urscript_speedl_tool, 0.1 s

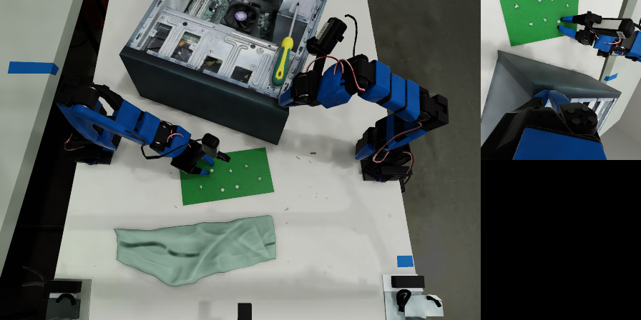R 86 495 296, -64 76 11, -77 -63 -11, 0. L -48 662 230, 53 84 -11, -43 16 -89, 16. Camera 678, 3 94 34, 100 -4 0

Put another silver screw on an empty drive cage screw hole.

speedl(in_tool([0.001, 0.003, -0.003, 0.00, 0.00, 0.00]), a=5) # right
rq_move(255) # right
speedl(in_tool([-0.002, 0.003, 0.008, 0.01, 0.06, 0.01]), a=5) # left
rq_move(222) # left
